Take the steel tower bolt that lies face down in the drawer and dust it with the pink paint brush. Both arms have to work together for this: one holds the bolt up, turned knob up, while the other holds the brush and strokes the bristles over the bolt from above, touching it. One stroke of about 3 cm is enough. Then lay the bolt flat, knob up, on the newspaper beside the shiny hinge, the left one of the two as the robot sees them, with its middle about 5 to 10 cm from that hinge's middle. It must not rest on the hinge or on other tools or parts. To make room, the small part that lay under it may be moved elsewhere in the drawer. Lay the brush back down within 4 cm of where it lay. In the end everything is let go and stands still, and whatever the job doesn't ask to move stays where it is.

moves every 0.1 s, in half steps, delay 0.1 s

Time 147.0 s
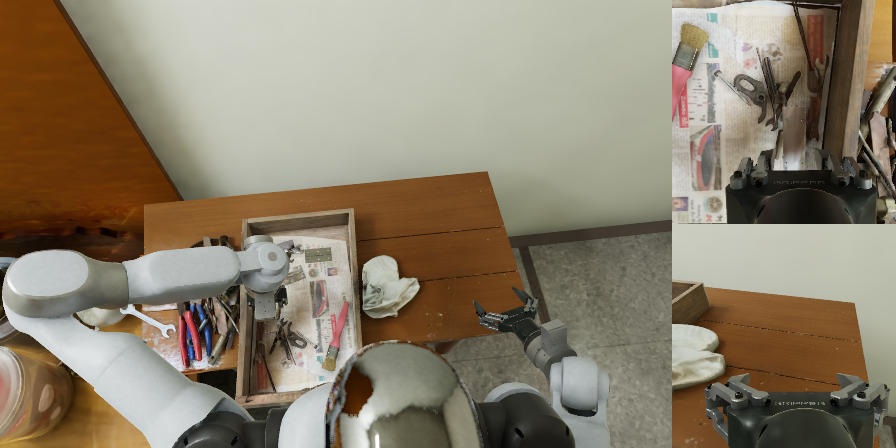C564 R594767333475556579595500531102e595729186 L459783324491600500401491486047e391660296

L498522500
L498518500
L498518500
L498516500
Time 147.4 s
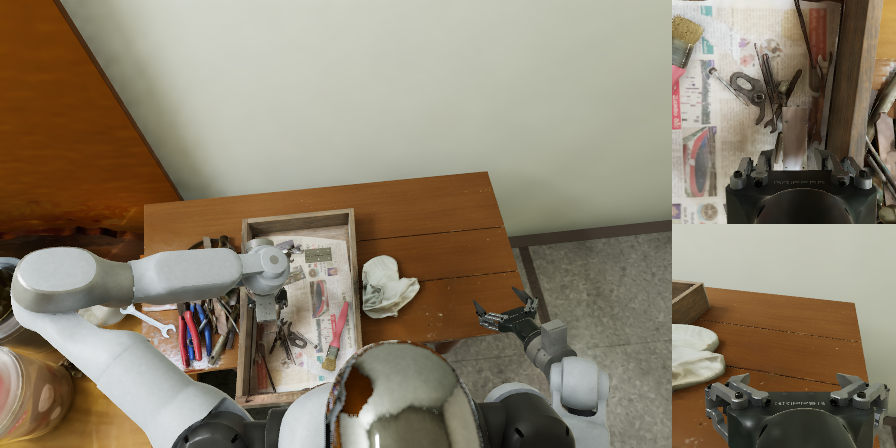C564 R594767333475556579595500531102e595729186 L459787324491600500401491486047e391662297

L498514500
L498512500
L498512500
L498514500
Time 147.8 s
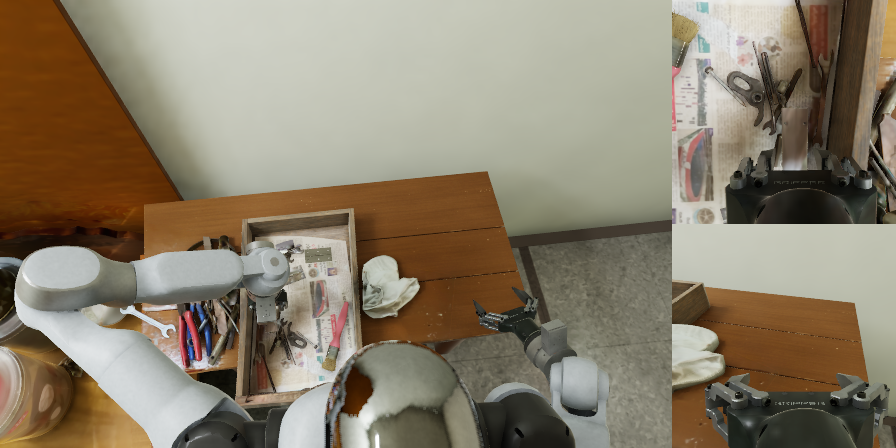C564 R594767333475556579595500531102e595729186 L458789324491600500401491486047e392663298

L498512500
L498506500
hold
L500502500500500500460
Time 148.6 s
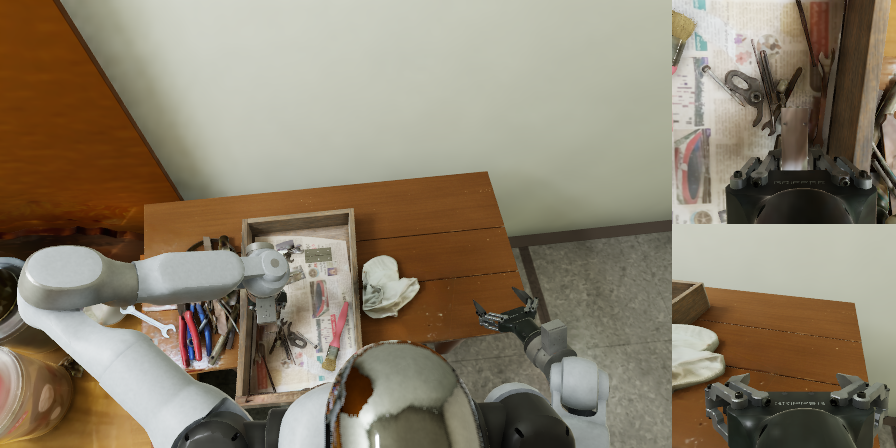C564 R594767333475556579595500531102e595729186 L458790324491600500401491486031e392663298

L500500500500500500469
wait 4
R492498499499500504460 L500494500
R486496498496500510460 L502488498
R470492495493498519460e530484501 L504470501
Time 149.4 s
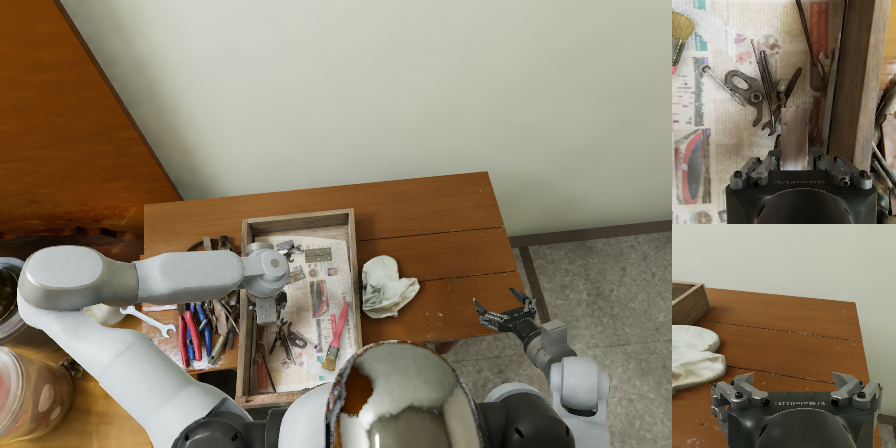C564 R593767333473557578595503531074e597729186 L458790323491600499401491486031e391663298

R460486496490498525475e542480503 L506454503
R451488488487496528487 L515438508505500491490
R445484489487496532495 L521432507507498483490
R446482494487498532500e570450505 L531428509508498473490
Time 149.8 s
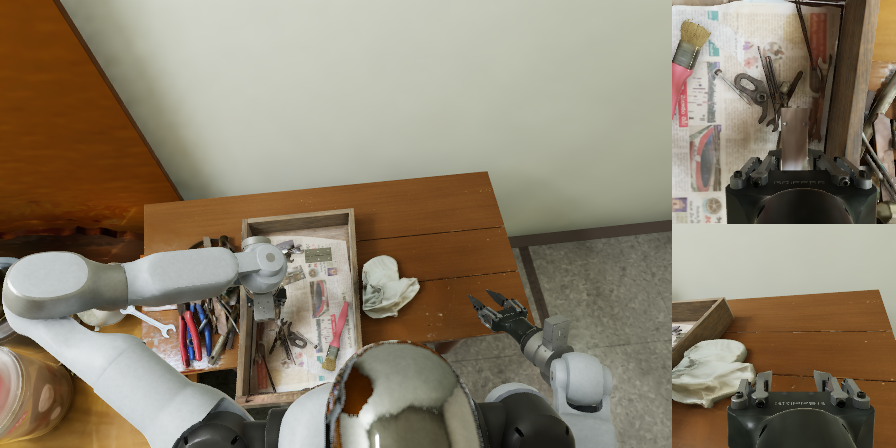C564 R584764331461555574592524531050e602727187 L460781324495600500401495485031e389660293

R447490488485496530500 L537430510509498469490
R465498489491496519500 L523454506505498479490
R467498491491498521500e537470508 L525462508505500479490
R453490491487498530500e547466511 L535458510509498471490
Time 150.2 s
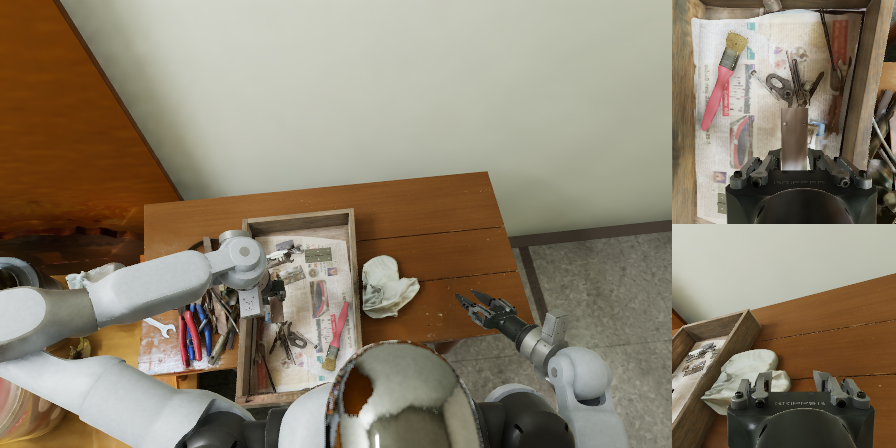C564 R574761330449552569585544530050e612720188 L465770325513599505402513484031e381662279

R446492485485496532500 L538460514511496467490
R445492487485496532500 L539470512509498467490
R445488489487498534500e536484518 L539474512509498467490
R445488489487496534500e535484520 L536478514509496469490
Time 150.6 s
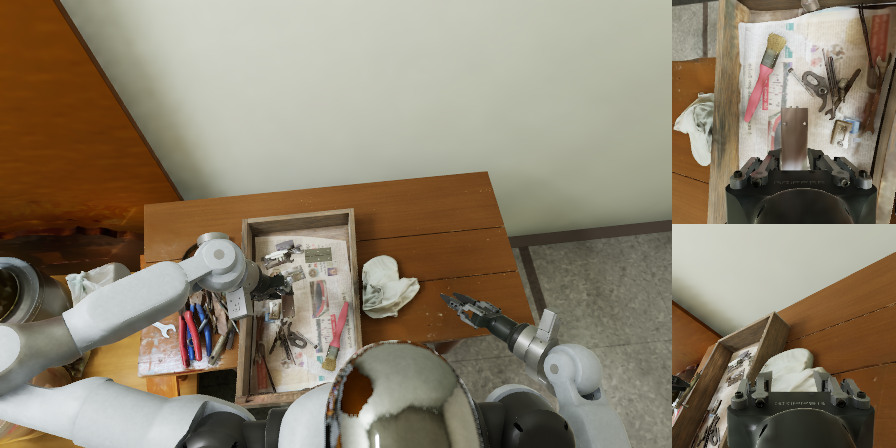C564 R562756328435542563569568525050e619717191 L474762328538592512410539483031e375668265

R445492487485496534500 L537478512507496469490
R447490490485498534500 L537478510507498469490
R445488491487498534500e532488525 L532478513509498469490
R445486491487498534500e546478531 L535480511509496467490
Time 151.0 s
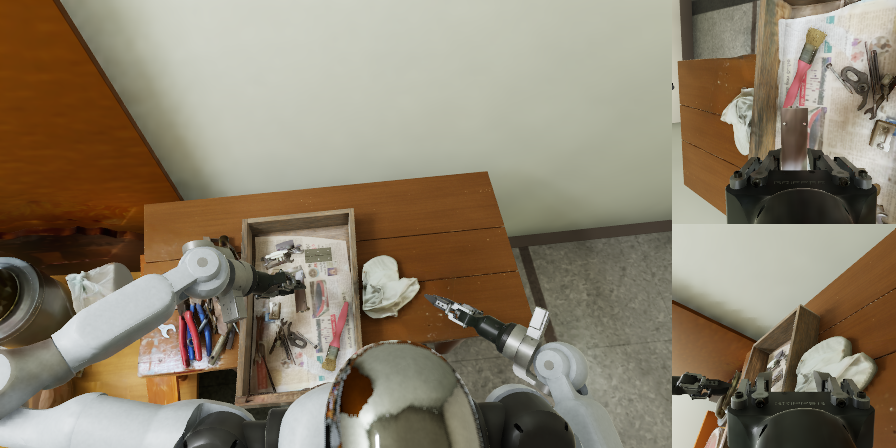C564 R550752326425529559548586519050e623716195 L482758331557580518421560485031e373673257

R444494483483494532500 L535480510507496469490
R443492487485496534500 L533480509507496469490
R445488491487496534500e531500535 L533480511507498469490
R445486491486498536500e538494542 L533484511507496469490
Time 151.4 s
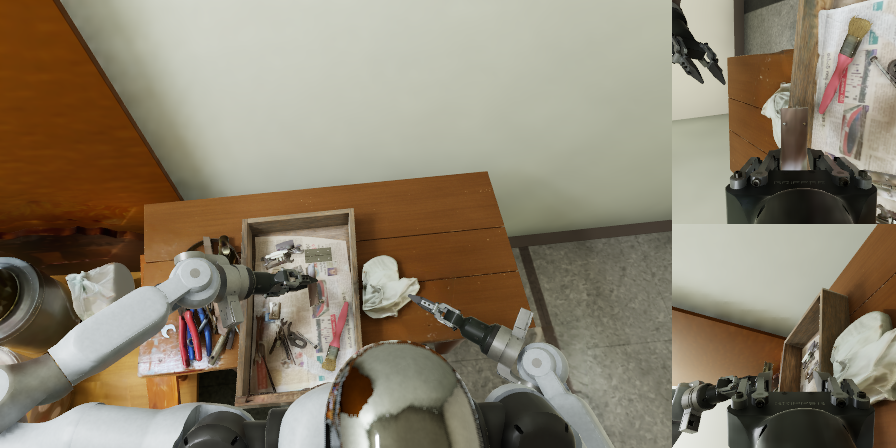C564 R539749324417515554524596510050e628716200 L490753333574563524438578487031e372676253

R442490485485496534500 L532482513507496469490
R441490487485496534500 L533482509507498469490
R444486495487498532500e516522541 L533480511507496469490
R445488500489498529500e521520548 L533482511507496469490
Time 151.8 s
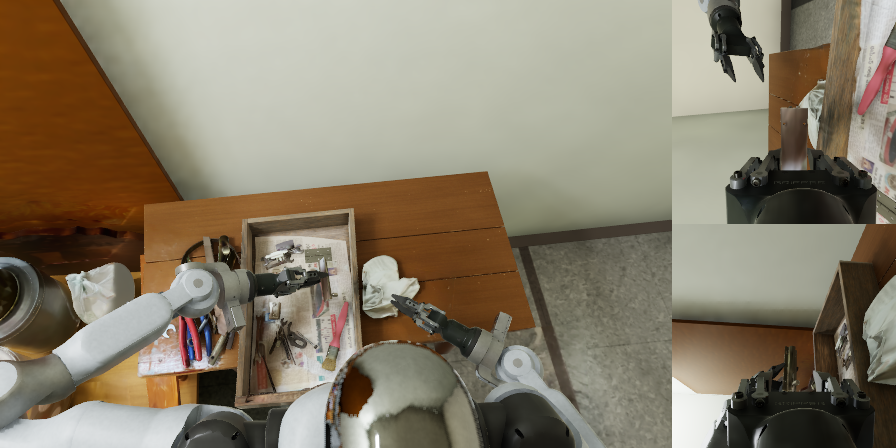C564 R527745323415499553500600501050e631719206 L497748335586542529459591491031e373676256

R447496502493496517500 L533484511507498471490
R458496512496498510500 L527488510506498477490
R470494513e509518536 L519490509505498483490
R476496512e518508539 L515490504502498484490
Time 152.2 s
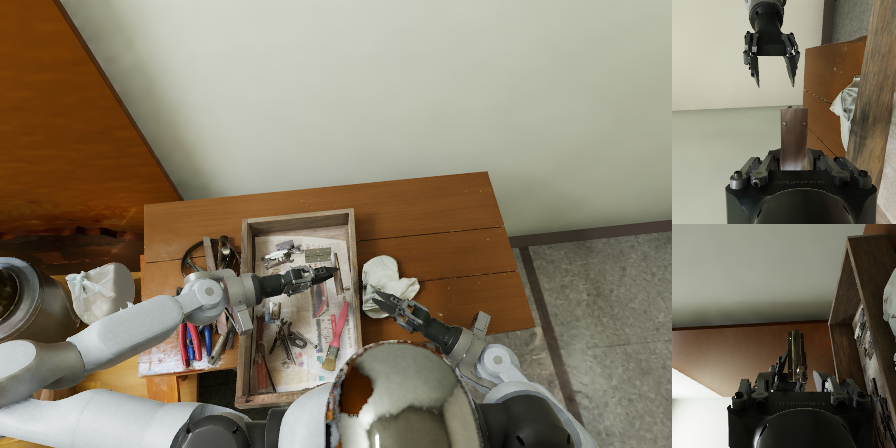C564 R519744324415494552491600498050e632725213 L502745337591525532476597495031e374677263

R479500507 L513492506502498486490
R481500507 L512492504502500488490
R485498508 L510492504503500492490e509490530
R489498508e507506521 L507494505503498492490e509488530
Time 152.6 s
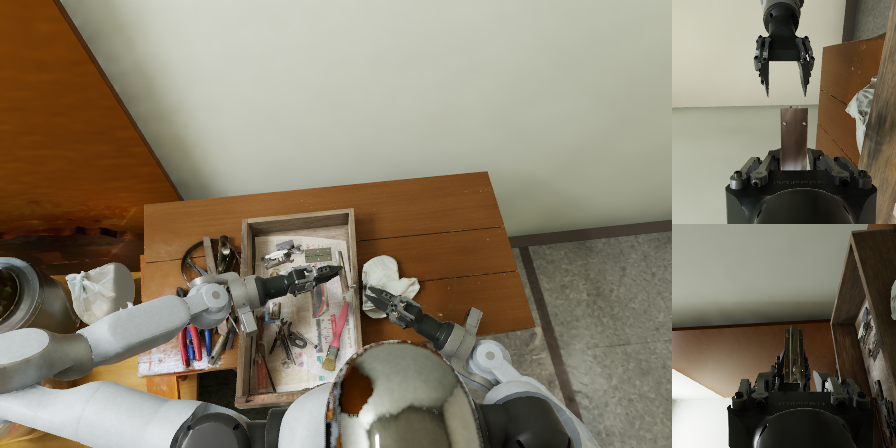C564 R515744326414494551491600497050e634726218 L505744338593517533484599496031e375677268

R491500507e513500522 L507492505503500494490
R490502502 L505494505501500494490
R489502504 L507492505501498492490
R491500507 L507492505503498494490
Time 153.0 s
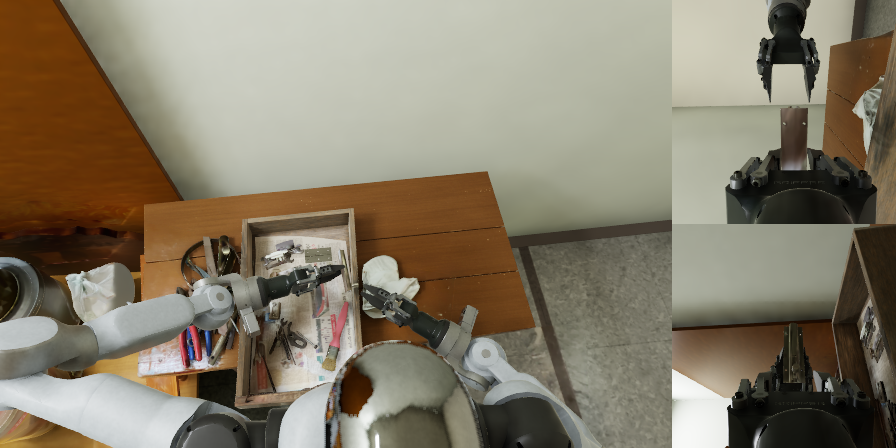C564 R513744327414494551491600498050e634728220 L506743338593512534488599497031e377676273

R495500505 L506492503
L502492502e504490511
L502494502e504490511
L502494502
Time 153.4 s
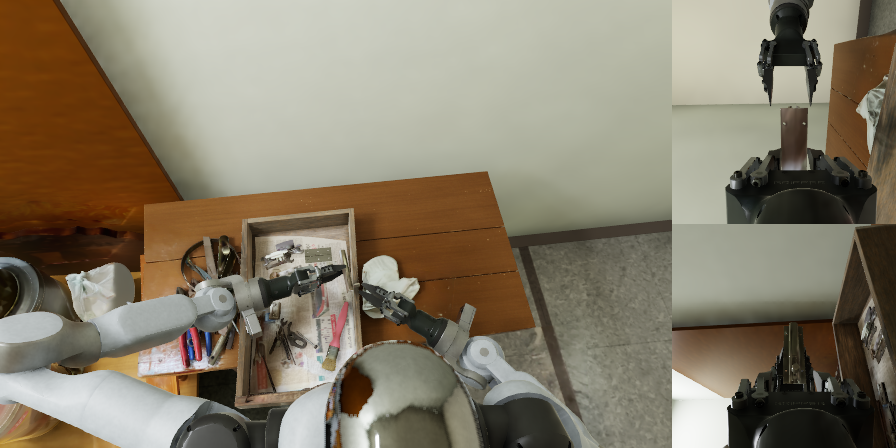C564 R512744327414494551491600498050e634729221 L507743338593511534489599497031e377676274

L501492504
hold
hold
hold
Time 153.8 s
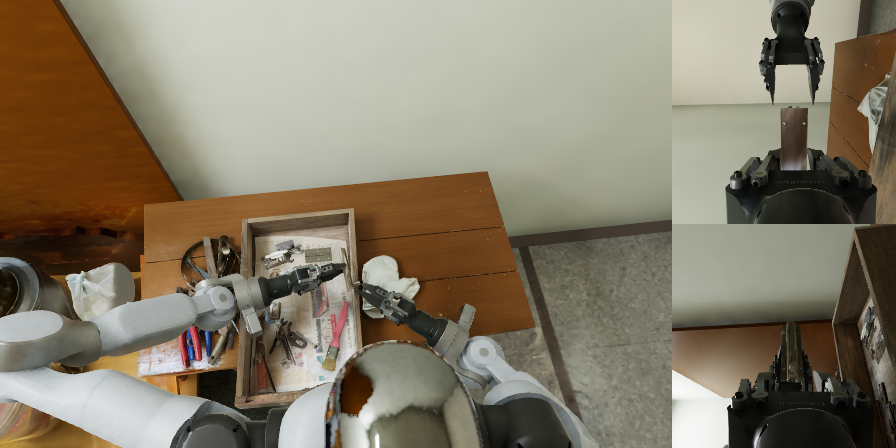C564 R512744327414494551491600498050e634729221 L507743339593511534489599498031e377676275

hold
R491500505
R480498509
R475496514500498502500
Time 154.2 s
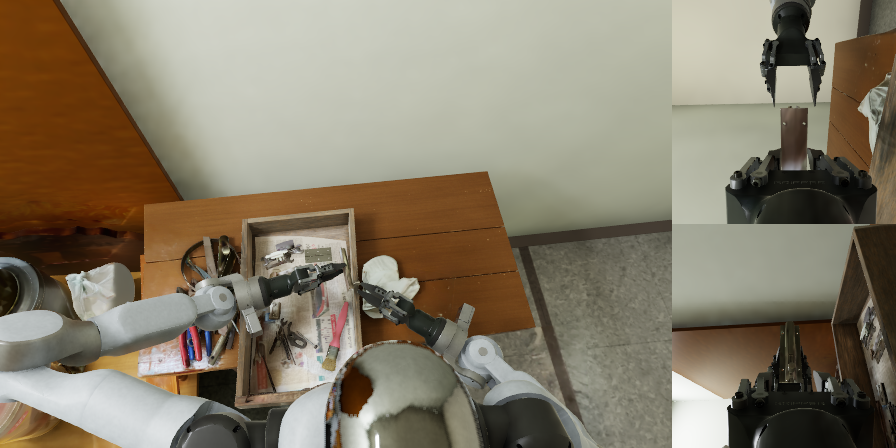C564 R510744328414494551491600497050e632731222 L507742339593511534489599498031e377676275

R475496514
R478498513
R483498507e499512520
R487498506e503506519
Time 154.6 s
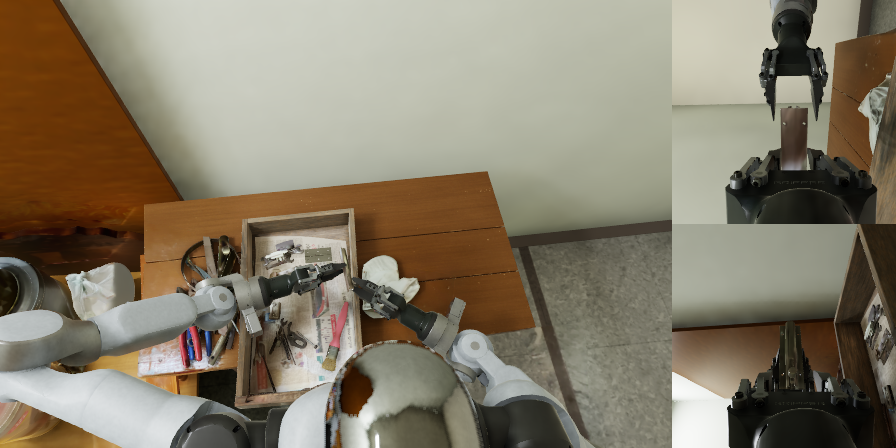C564 R506743331414493551490599497050e630735224 L507742339593511534489599498031e377676275

R489500504
R489498504
R491498505
R491498505
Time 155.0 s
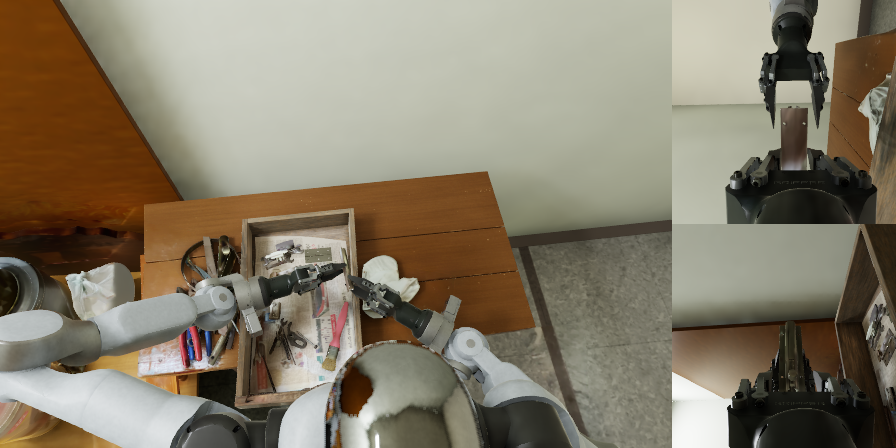C564 R504743332414493550491600497050e629737227 L507742339593511534489599498031e377676275

R491498505
R493498503
hold
R500500500500500500460
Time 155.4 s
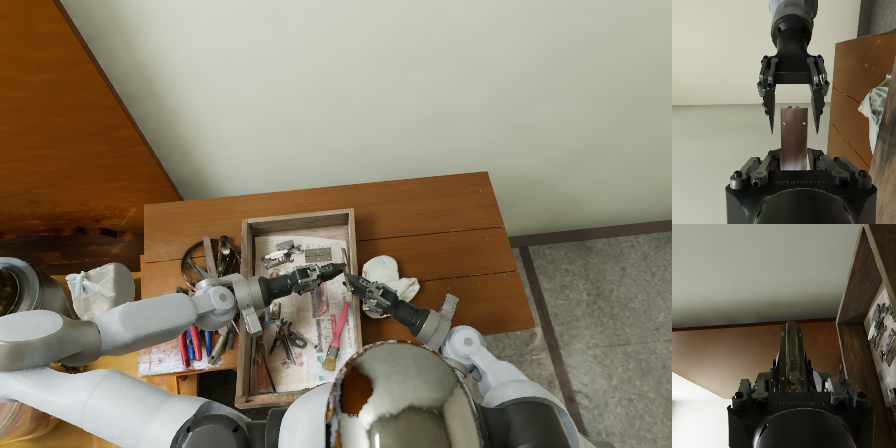C564 R503743332414493550490599497050e628738227 L507742339593511534489599498031e377676275

R500502500500500500460
R500502500500500500460
R500500500500500500469
R500500500500500500469
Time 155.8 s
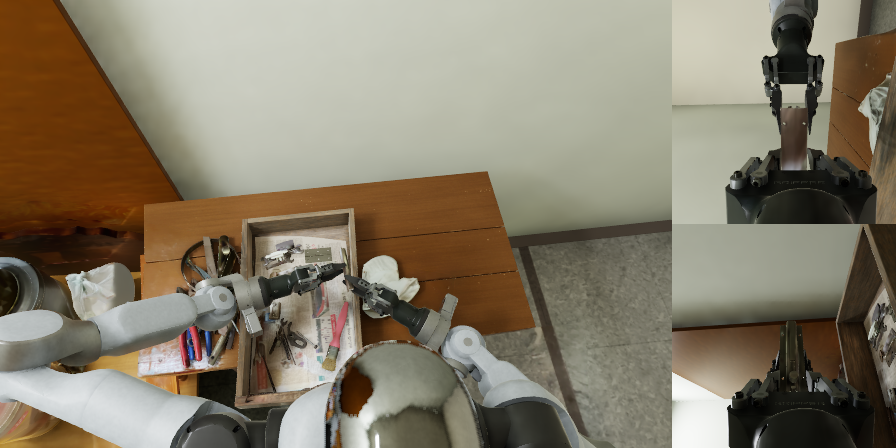C564 R503743332414493550490599497032e628738227 L507742339593511534489599498031e377676275

R500500500500500500469
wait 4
L500500500500500500515
L500500500500500500515
L500500500500500500513
L498502500498500500505
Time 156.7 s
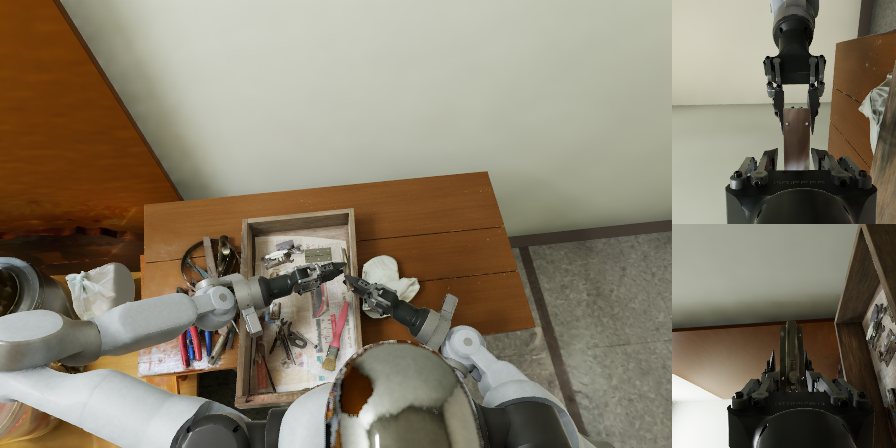C564 R503744333414494551491600497032e628738227 L507742339593510534490599498043e377676275

hold
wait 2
R500498498 L498502500
R502498498 L496502499
R511500494 L483500495
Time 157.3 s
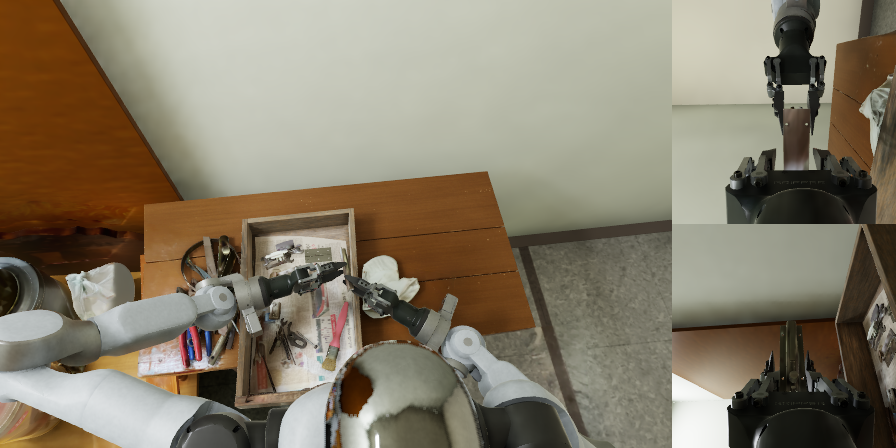C564 R503744332414494550491599497032e629738227 L507742339594510534490599497045e377676274

R518500491 L473500490
R524506488505496495490 L470502487499502504487
R527508482509492491490 L470506485498506510487
R527514482517490482490 L482512487498510516491
